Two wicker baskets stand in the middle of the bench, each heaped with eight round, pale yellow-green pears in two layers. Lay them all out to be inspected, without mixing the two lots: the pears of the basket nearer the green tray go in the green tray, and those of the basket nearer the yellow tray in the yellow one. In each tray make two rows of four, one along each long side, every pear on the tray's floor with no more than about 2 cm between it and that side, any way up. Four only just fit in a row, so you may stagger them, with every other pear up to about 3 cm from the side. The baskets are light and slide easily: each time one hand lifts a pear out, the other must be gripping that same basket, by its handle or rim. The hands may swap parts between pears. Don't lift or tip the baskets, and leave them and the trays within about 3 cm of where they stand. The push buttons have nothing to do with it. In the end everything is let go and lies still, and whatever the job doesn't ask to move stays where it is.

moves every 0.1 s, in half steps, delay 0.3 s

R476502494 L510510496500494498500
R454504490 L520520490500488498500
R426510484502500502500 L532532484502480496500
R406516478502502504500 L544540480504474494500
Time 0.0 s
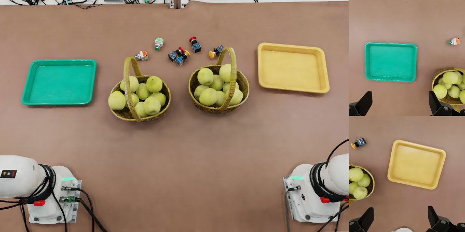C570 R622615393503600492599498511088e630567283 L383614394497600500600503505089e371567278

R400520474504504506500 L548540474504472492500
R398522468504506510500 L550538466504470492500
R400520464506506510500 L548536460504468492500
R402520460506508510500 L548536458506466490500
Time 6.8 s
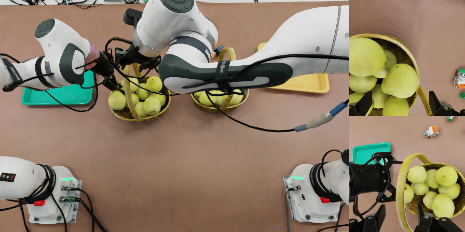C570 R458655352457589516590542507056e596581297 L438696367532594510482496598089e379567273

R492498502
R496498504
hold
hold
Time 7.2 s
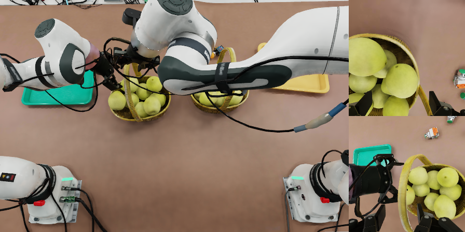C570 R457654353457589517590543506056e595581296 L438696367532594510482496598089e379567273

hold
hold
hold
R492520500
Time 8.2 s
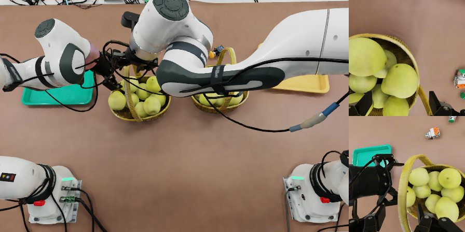C570 R456657353457588518590543506056e594583298 L438696367532594510482496598089e379567273

R484522506
R488516506
R490514504
R490514504
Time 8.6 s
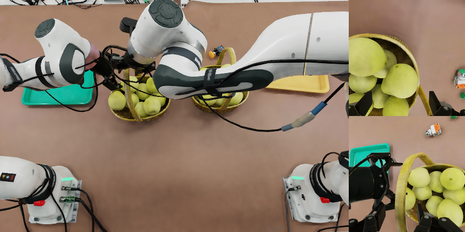C570 R453664354457589518590543505056e591586300 L438696367532594510482496598089e379567273

R492512504
R494508504
R496502504
hold
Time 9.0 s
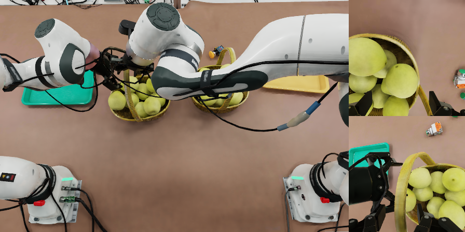C570 R451666355457589518590543505056e589588301 L438696367532594510482496598089e379567273

hold
hold
hold
R502502498500500500460
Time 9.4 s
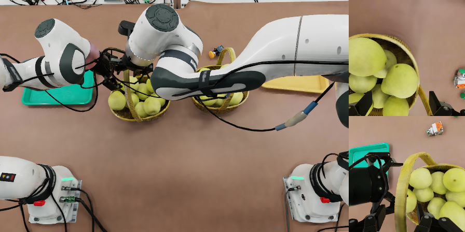C570 R451667355457588518590543505056e589589301 L438696367532594510482496598089e379567273

R502502498500500500460
R502502498500500500460
R502502500500500500461
R502502500500500500476
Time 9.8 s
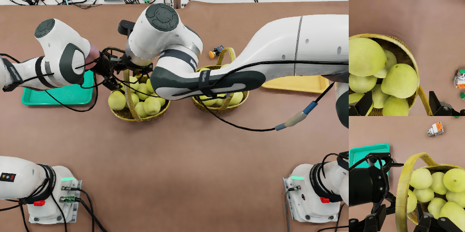C570 R451667355457588518590543505046e588589301 L438696367532594510482496598089e379567273

R502502498500500500479
R502502498500500500479
R502502498500500500479
hold
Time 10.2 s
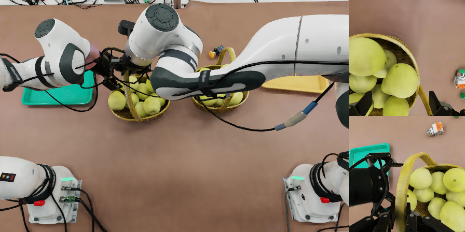C570 R451667355457588518590543505021e588589301 L438696367532594510482496598089e379567273

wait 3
R502508498
R502514500
R502514498
R502514498
R504514498
R504514498
R504514498
R504514498
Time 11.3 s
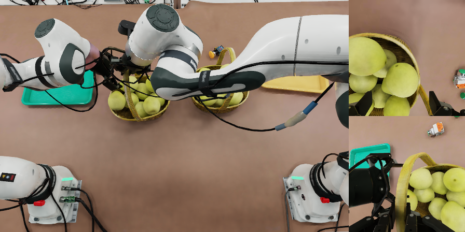C570 R450667356456588518590544505021e588589301 L438696367532594510482496598089e379567274

R504514498
R504514498
R504514498 L506518500500496502500
R504514498 L510536500500492506500
R504514498 L516558502500492508500
R504514498 L522580502500490508500
R504514498 L528592504498492506500
R504514498 L532596506496494502500
R504514498 L532586506
R504514498 L534574508
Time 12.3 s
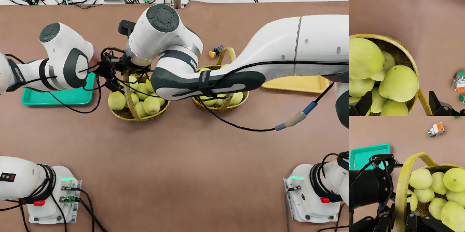C570 R450667356456588518590544505021e588589301 L439700367529595513479493598089e379567277

R504514498 L532552508
R504514498 L530534508
R504514498 L526522506
R504514498 L524516504
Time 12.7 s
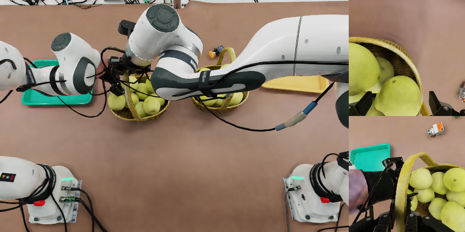C570 R450667356456588518590544505021e588589301 L440710367528595512479494597089e381570286

R504514498 L522514502
R504514498 L520516502
R504514498 L518516502
R504514498 L514514502
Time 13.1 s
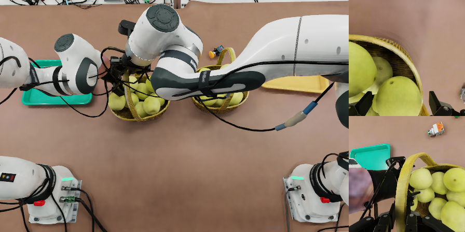C570 R450667356456588518590544505021e588589301 L441712368528595512479494597089e381571290

R504514498 L508510502500500500460
R504514498 L504504502500500500460
R504514498 L500500500500500500460
R504514496 L498496500500500500460
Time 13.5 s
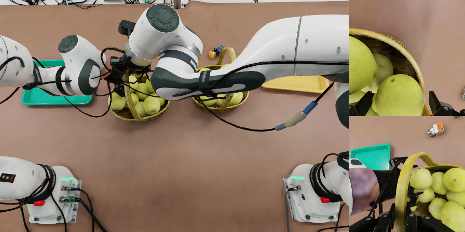C570 R450667356456588518590544505021e588589301 L443713368528595512477495597089e382571292

R504514496 L496496500500500500460
R504514496 L496496500500500500460
R504514496 L496496500500500500460
R504514496 L496496500
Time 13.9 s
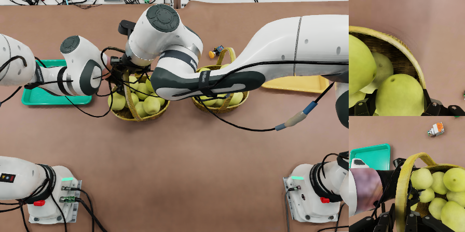C570 R450667356456588518590544505021e588589301 L444714368529595511477495597070e382572293

R504514496 L496496500
R504514496 L496496500
R504514496 L496496500
R504514496 L490472500
R504514496 L484450500
R504514496 L472428502
R504514496 L462410502502502500490
R504514496 L444426506502506500490
R504514496 L432452504502510500490
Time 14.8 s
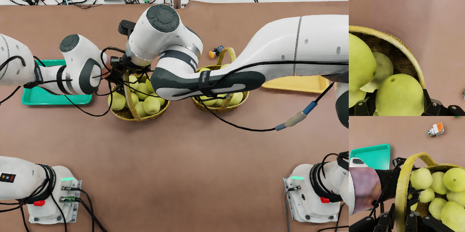C570 R450667356456588518590544505021e588589301 L443712368529595511477496597070e381571291

R504514496 L416482506502512500490
R504514496 L404504506502514500490
R504514496 L408512504500516500490
R504514496 L406512504500516500490
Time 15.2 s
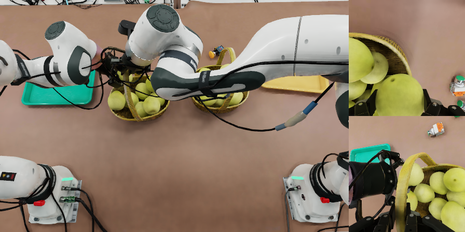C570 R450667356456588518590544505021e588589301 L437702372529595511479495598070e379568283

R504514496 L408510506500516498490
R504514496 L408510510502516498490
R504514496 L430506504502514498490
R504514496 L430508506500514498490
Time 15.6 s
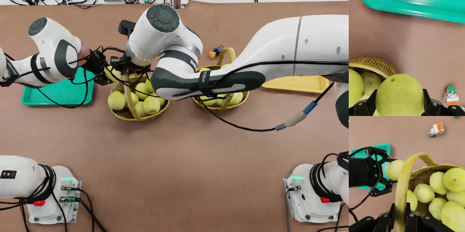C570 R450667356456588518590544505021e588589301 L423704375530595510485494599070e377568283

R504514496 L430508506500514496490
R504514496 L420510512500516496490
R504514496 L436508512500514496490
R504514496 L434510518500514494490
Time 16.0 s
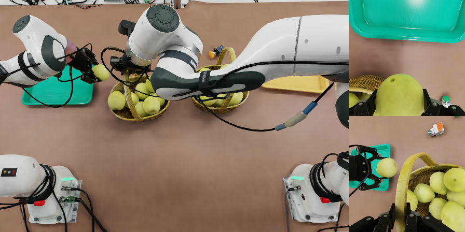C570 R450667356456588518590544505021e588589301 L412705378530595510490493599070e375568284

R504514496 L434514520500514494490
R504514496 L424518526500516494490
R504514496 L440520522500512496490
R504514496 L436522524500514496490
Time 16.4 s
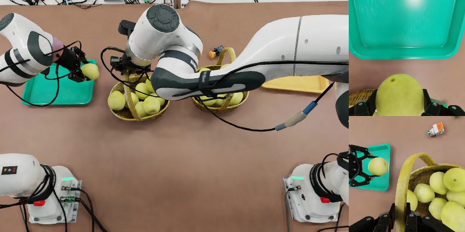C570 R450667356456588518590544505021e588589301 L399705380531595508496492600070e372568284

R504514496 L434524524500514496490
R504514496 L422526526500516496490
R504514496 L434524522498514496490
R504514496 L430524524498516496490
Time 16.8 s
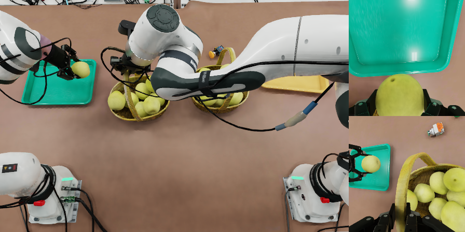C570 R450667356456588518590544505021e588589301 L388706383533594508501491600070e369569287

R504514496 L426524524498516496490
R504514496 L416526528500518498490
R504514496 L432524522498516498490
R504514496 L430526522498516498490
